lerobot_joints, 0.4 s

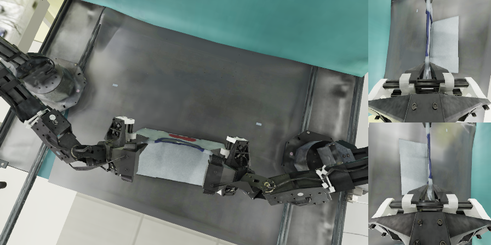R joints 34 -11 41 -47 48 52, -87 -127 154, 28 56 -78, 92 6 38, 11. L joints -35 5 26 49 56 -63, -109 76 150, 40 -52 -75, -91 -14 -40, 12. Camera -167 -59 804, 22 6 -97, 29 -96 1
{"right_j1.pos": 34.1, "right_j2.pos": -10.7, "right_j3.pos": 40.9, "right_j4.pos": -46.7, "right_j5.pos": 48.2, "right_j6.pos": 52.0, "right_grip.pos": 15, "left_j1.pos": -34.5, "left_j2.pos": 5.5, "left_j3.pos": 25.8, "left_j4.pos": 49.5, "left_j5.pos": 56.1, "left_j6.pos": -63.2, "left_grip.pos": 15}

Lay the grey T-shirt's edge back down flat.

{"right_j1.pos": 46.9, "right_j2.pos": 1.1, "right_j3.pos": 36.4, "right_j4.pos": -54.5, "right_j5.pos": 57.4, "right_j6.pos": 62.6, "right_grip.pos": 0, "left_j1.pos": -42.7, "left_j2.pos": 17.4, "left_j3.pos": 16.5, "left_j4.pos": 53.1, "left_j5.pos": 64.7, "left_j6.pos": -64.7, "left_grip.pos": 0}
